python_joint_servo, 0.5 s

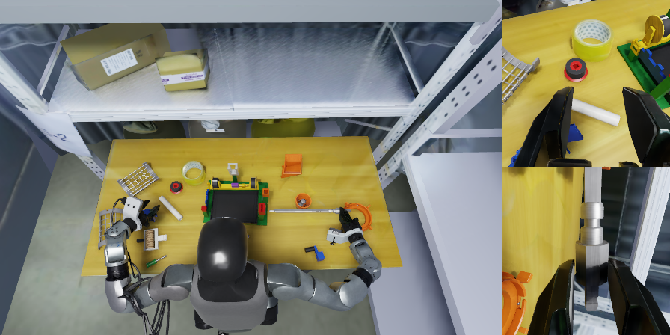R joints 8 -62 -27 37 -46 -58 -12, 249 -389 139, 93 20 -30, 29 9 95, 22. L joints 12 62 52 -21 -52 53 -44, 256 289 178, 78 -39 -49, -42 -91 5, 38. Camera -82 -38 1116, 46 -2 -89, 0 -100 2
right.servo_j([0.142, -1.083, -0.477, 0.645, -0.807, -1.015, -0.201])
right.gripper.move(0.022)
left.servo_j([0.215, 1.082, 0.902, -0.360, -0.914, 0.924, -0.761])
left.gripper.move(0.038)

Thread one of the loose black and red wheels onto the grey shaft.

right.servo_j([0.143, -1.071, -0.480, 0.629, -0.809, -1.008, -0.208])
right.gripper.move(0.000)
left.servo_j([0.221, 1.098, 0.921, -0.343, -0.906, 0.947, -0.744])
left.gripper.move(0.037)
